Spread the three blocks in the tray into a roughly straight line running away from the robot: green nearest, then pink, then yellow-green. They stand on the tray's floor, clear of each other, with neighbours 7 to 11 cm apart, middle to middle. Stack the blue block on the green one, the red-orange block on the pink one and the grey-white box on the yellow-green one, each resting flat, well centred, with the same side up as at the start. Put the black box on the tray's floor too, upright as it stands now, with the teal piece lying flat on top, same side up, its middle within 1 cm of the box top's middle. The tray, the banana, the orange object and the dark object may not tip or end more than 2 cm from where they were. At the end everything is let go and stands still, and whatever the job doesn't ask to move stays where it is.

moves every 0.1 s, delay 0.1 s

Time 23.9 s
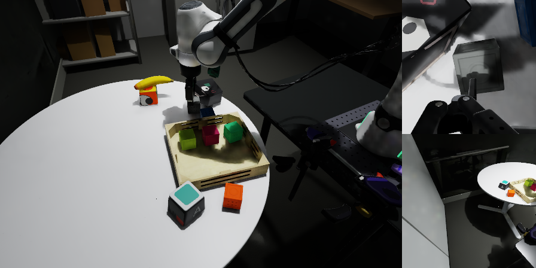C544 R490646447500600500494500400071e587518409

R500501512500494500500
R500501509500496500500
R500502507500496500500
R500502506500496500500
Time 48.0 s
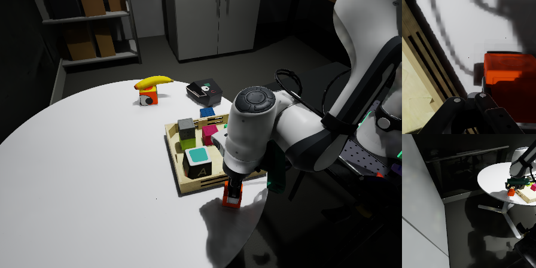C544 R521653347499600500481500402047e602507372

R500459513500497499490
R497460519500495499490
R495468529500494500490
R494475534501493500490
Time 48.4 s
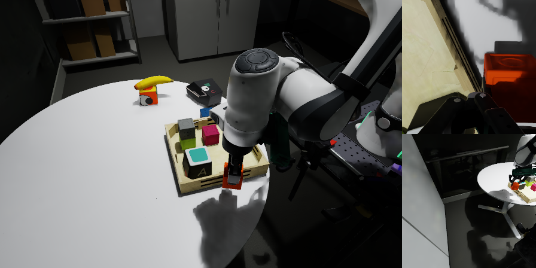C544 R520637352500600500486500401047e610499378

R494487536500492500490
R493493535500492499490
R494496532500493499490
R494498531500493500490
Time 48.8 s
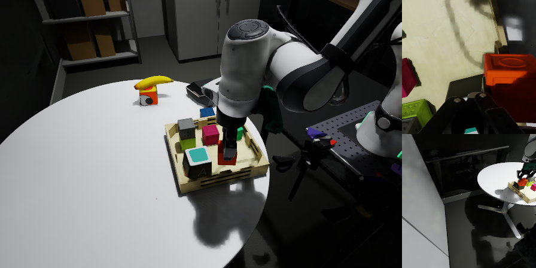C544 R517631368500600500497500400047e613496383

R494500532500492500490
R494502535500492500490
R493503534499493500490
R492503532499493500490
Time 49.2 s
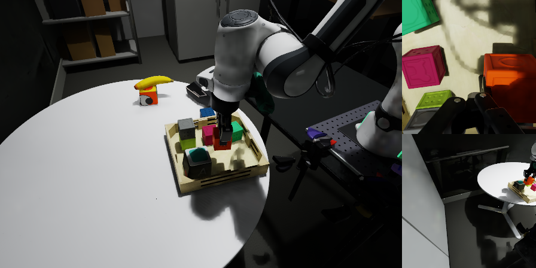C544 R514632382500600501508501400047e612496387

R492504532500493500490
R491504532500494500490
R492504529500494500490
R493504525499495500490
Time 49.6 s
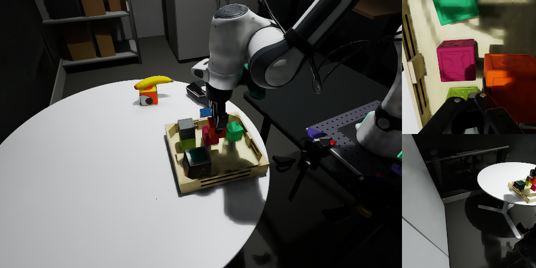C544 R511633396500600501517501402047e609497390

R495503518499497500490
R497501509
R498502508500498500490
R498504508
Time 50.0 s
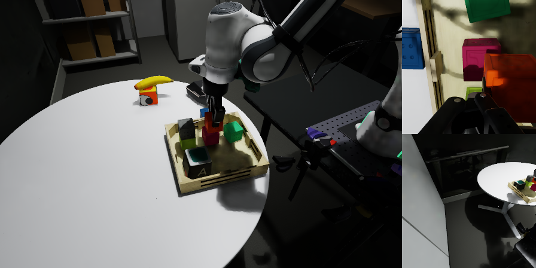C544 R509635403500600500521500402047e607499392

R497505511
R497503508
R498502505
R498502506500498500490
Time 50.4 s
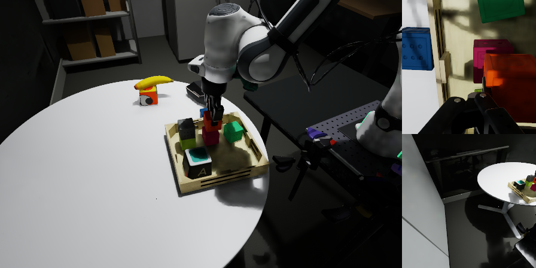C544 R508636406500600500522500402047e606500393

R498503507
R498502507
R499501503
hold
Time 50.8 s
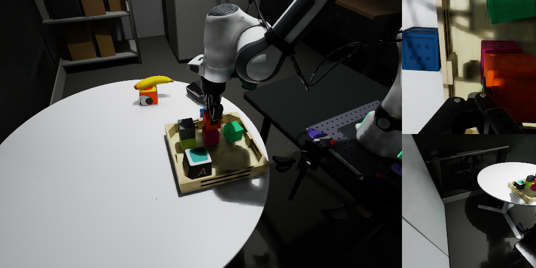C544 R508637409500600500524500403047e605500394

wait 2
R499504500
R499508500
R498510501
R498508501
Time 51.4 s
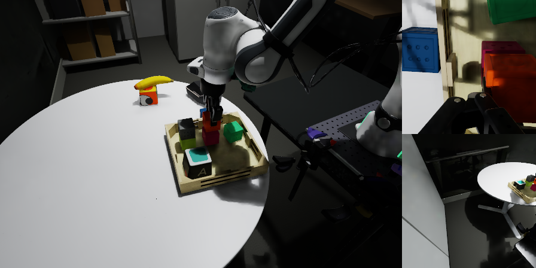C544 R508640409500600500524500403047e603501394

R499504500
R500504500
R500506500
R500507500
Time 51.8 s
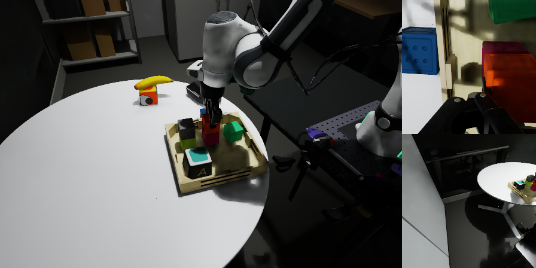C544 R507642409500600500524500403047e602502394

R499504500
hold
hold
hold
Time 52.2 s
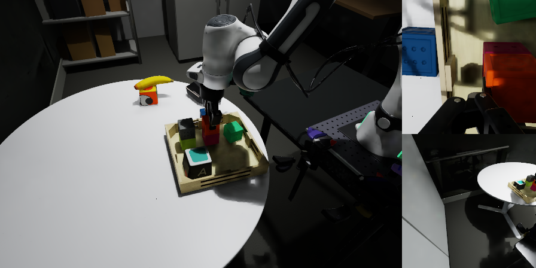C544 R507643409500600500524500403047e601503393

R501499500500499499517
R501499500500499499517
R500499500500500500517
R500499500500500500512
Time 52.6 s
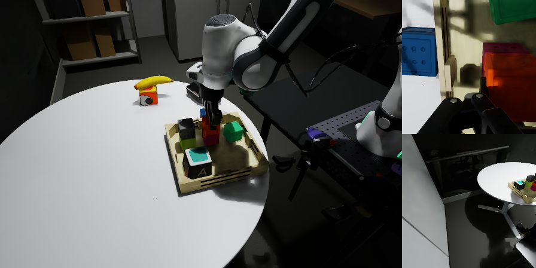C544 R507643409500600500525500403057e601503394

hold
hold
hold
R501489500
R501479500
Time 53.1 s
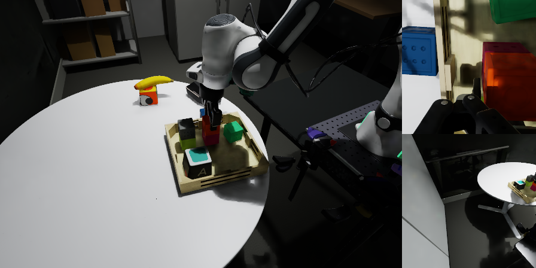C544 R507643409500600500525500403064e601503394

R501476506500505500500
R501483513500509500500
R501494516501513500500
R500497513500517500500
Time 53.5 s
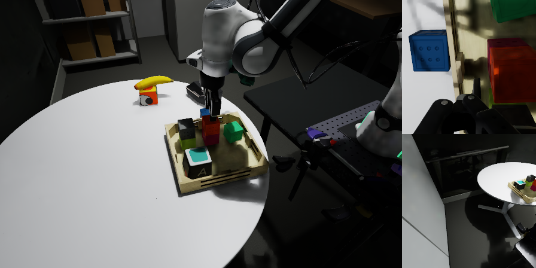C544 R507635412500600500515500401064e605500395

R500497511500517499507
R499498511500517499507
R499499511501517500506
R499500510501517500500
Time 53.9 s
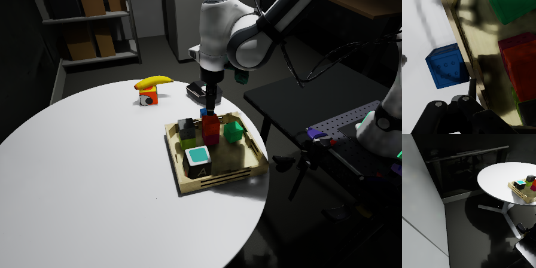C544 R507633418500600499488499401071e605500395

R499500509500517500500
R498499509500517500500
R499500510500518500500
R500500509501518499500
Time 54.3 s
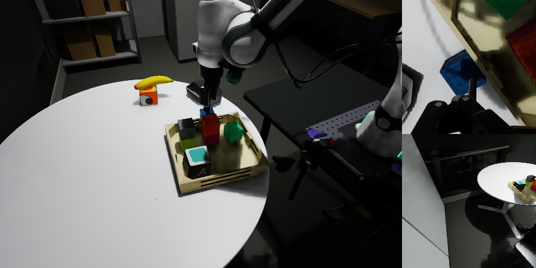C544 R507633422500600499463499407071e603501395

R499501509501517499500
R499500509500517500500
R499501509500517500500
R500501510500517500500
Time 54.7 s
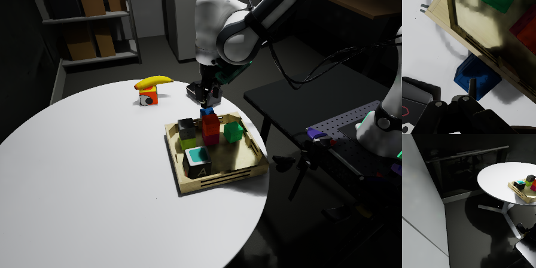C544 R507633426500600500439500421071e602502394

R499502508501517500500
R499503508501517500500
R499504509500517499500
R499505510500517499500
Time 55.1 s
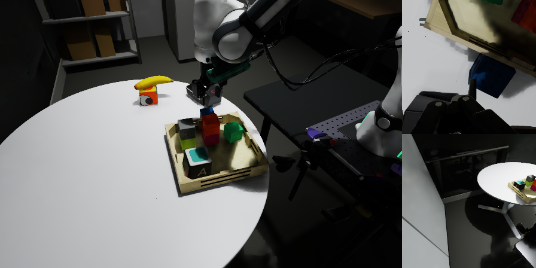C544 R507634430500600500421500439071e600504394

R499506510500517500500
R499508509501518500500
R499510508501518500500
R498512508501517500500
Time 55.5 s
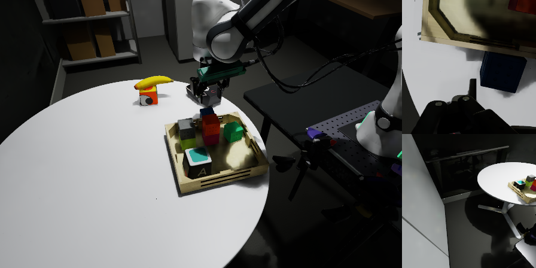C544 R507637434500600500407500463071e597506394

R499513505500510500500
R499512503500504500500
R499510502
R498508502500502501500
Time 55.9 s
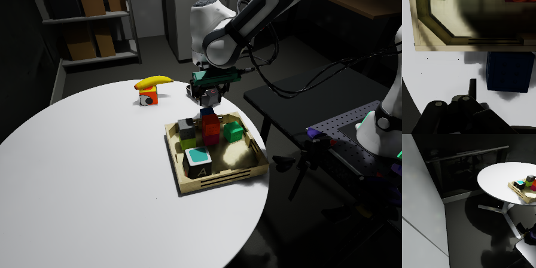C544 R507642435501600500403501475071e593510394

R498507502
R499508502
R499508501501501500500
R499507501500502500500
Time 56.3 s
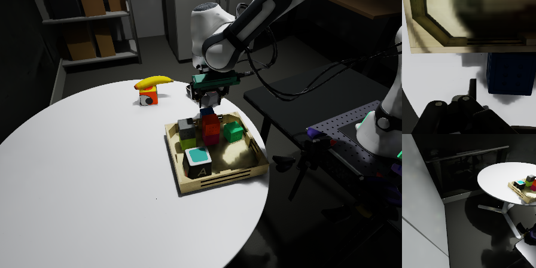C544 R507645436500600500403500477071e592511394

R499504501
hold
hold
hold
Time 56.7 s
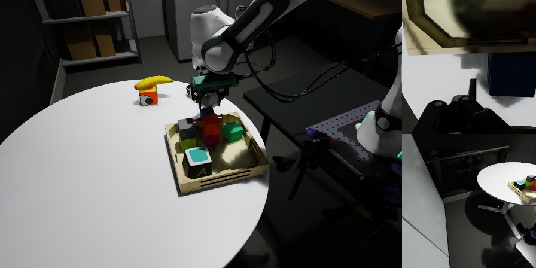C544 R507647436500600500402500479071e591512394

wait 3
R497507498
R495514497
R495512497
R498510500501501501500
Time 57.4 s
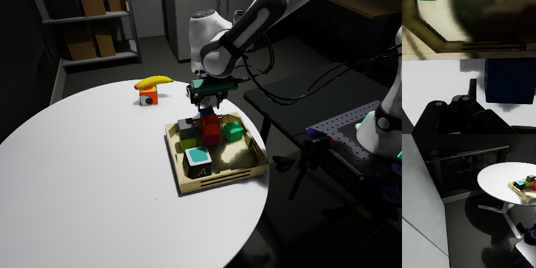C544 R506650436501600500402501478071e589514394

R500507500
R501509500
R499509499
R499506500
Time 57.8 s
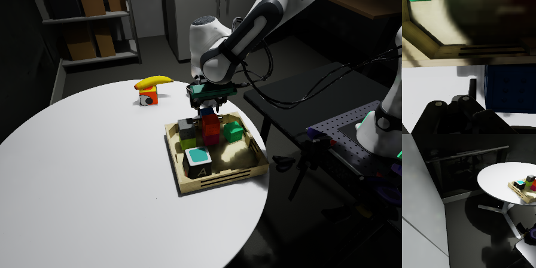C544 R506654435500600501402500479071e587516393

R499506500
R500507500
R499506500
R499503500500500500460
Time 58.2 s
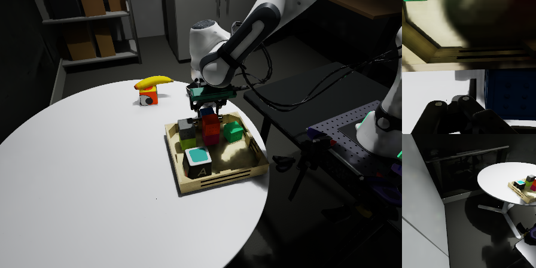C544 R506657435500600501402500479071e586518393

R499501500500500500460
R500501500499500500460
R500501499499500500460
R500500500500500500460
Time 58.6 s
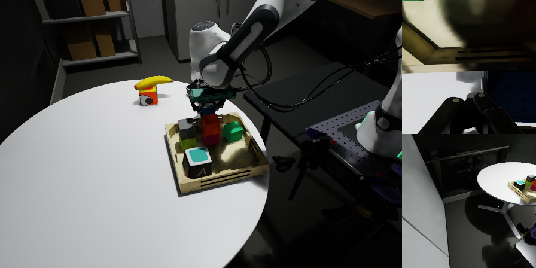C544 R506657436500600500402500479047e586518393

R500501500500500500460
R500501500500500500460
R500494499500500500460
R500486500
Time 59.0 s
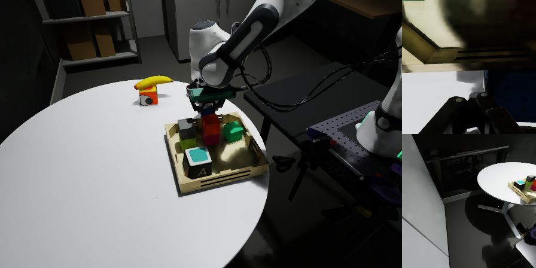C544 R506657436500600500402500480045e586518394

R501474500
R503466500
R503459498
R503454498
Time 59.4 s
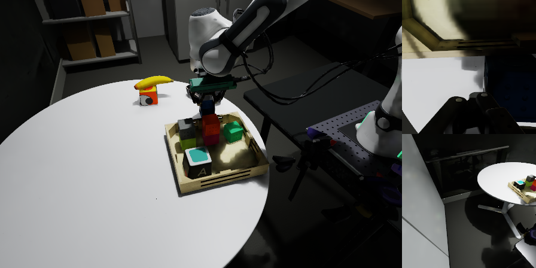C544 R505646436499600500402499479045e590512394

R507458496
R511465493501499499490
R517477487
R520482483501498500490
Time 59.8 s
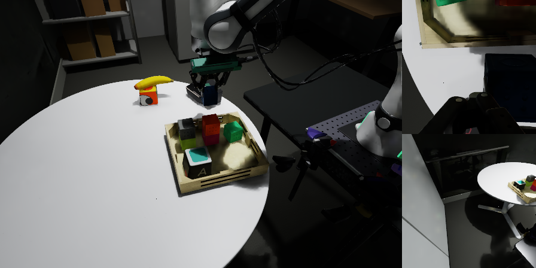C544 R507630433500600500402500478045e600504393

R526489479
R528494479500498500490
R523498481
R521500482501498500490
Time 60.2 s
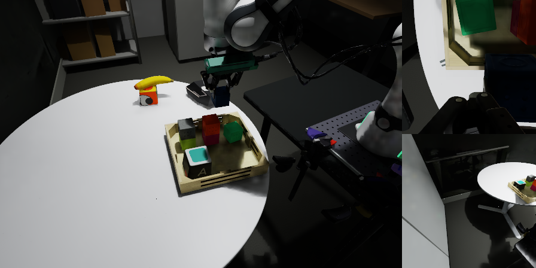C544 R517626424500600499403500475045e610497393

R524501480501497500490
R522502481
R517507486
R512511492
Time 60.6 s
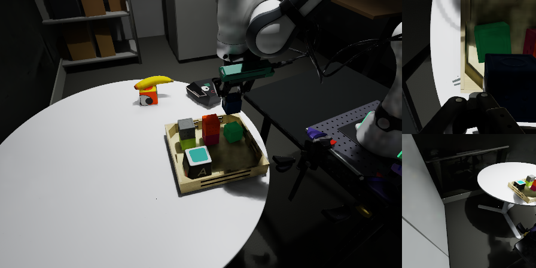C544 R526627416500600500404500472045e617493393

R509511493501499500490
R503510496
R501510500
R500511500
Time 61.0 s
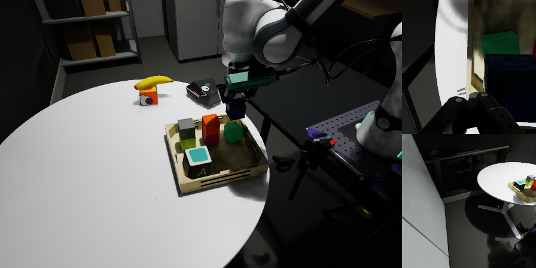C544 R529631414501600501404501472045e617494392

R500509499
R500507499
R501507500
R500508500
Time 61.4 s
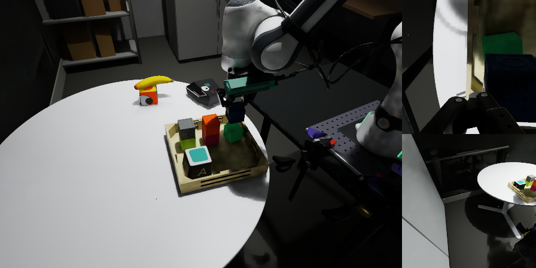C544 R529635414501600501404501472045e614495391

R500508499
R500505499
hold
hold
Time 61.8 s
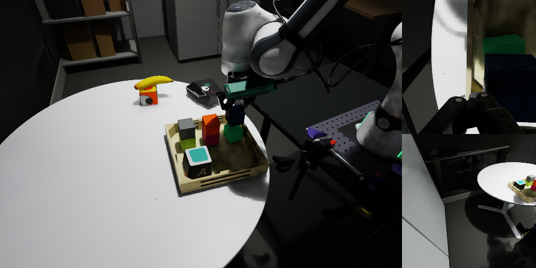C544 R529637414501600501404501472045e612496390

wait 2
R500504500
R501508500
R500510501
R499509500
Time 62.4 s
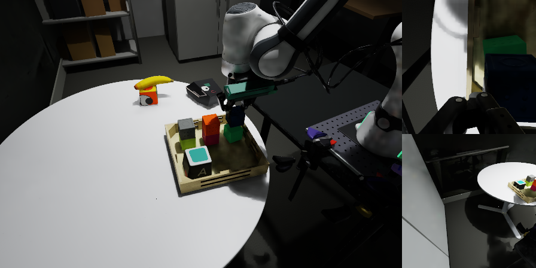C544 R529639414501600501404501472045e611496390

R499506500
R499506500
R499507501
R499507500
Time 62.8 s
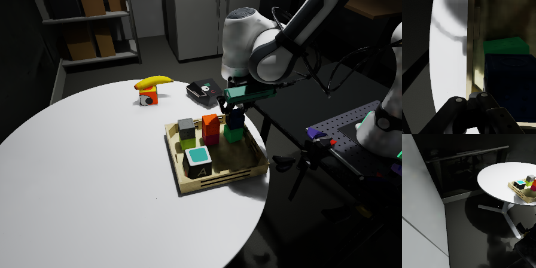C544 R529642414500600500404501472045e610497389

R499504500
hold
hold
hold
R500500500499500500519
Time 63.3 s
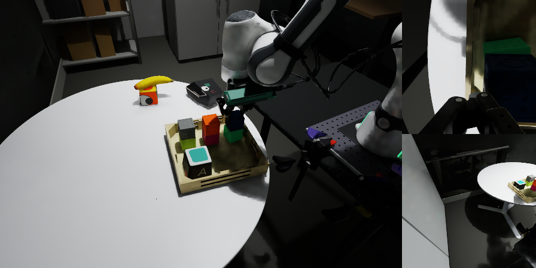C544 R529643414500600501404501472045e608498389

R500499500499500500519
R500499500500500500519
R500499500500500500513
hold
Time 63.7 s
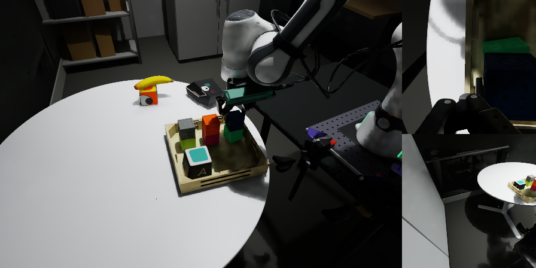C544 R529643414500600500404500472062e609498389

hold
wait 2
R501491500
R501483500
R501471500
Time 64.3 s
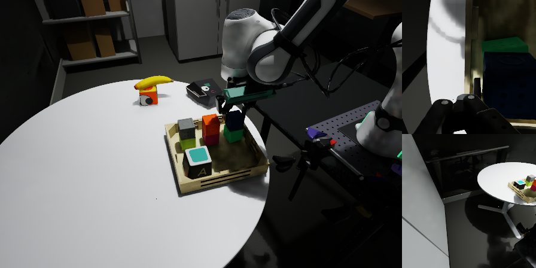C544 R528641414500600500404500472064e610497390

R502467500
R502461500
R501456500
R501473500
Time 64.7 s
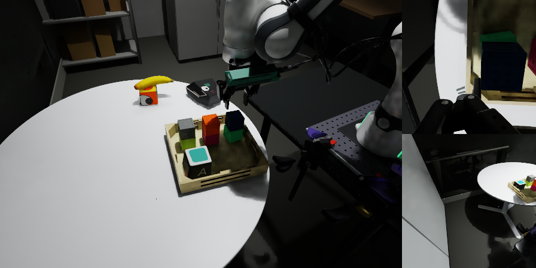C544 R528626414500600499404499472064e619492394

R501493500
R500508501
R498504500
hold
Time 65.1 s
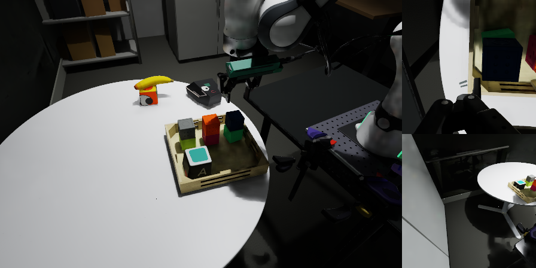C544 R529622414500600500404500472064e623491395

hold
hold
hold
hold
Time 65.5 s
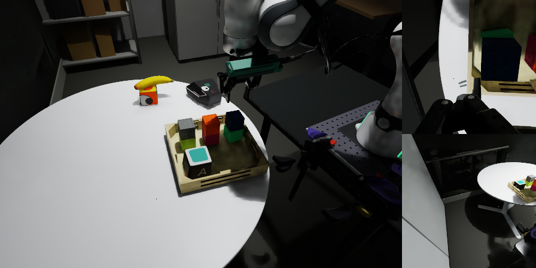C544 R529621414500600500404500472064e623491395

hold
hold
hold
hold
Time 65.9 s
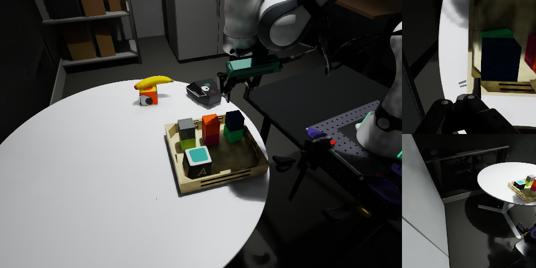C544 R529621414500600500404500472064e623491395

hold
hold
hold
hold
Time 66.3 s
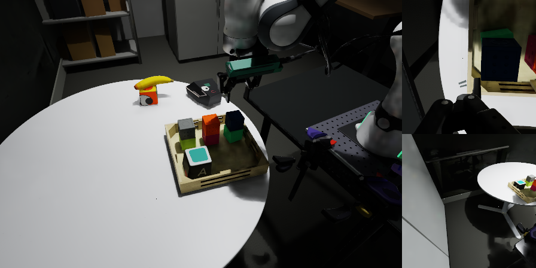C544 R529621414500600500404500472064e623491395

done
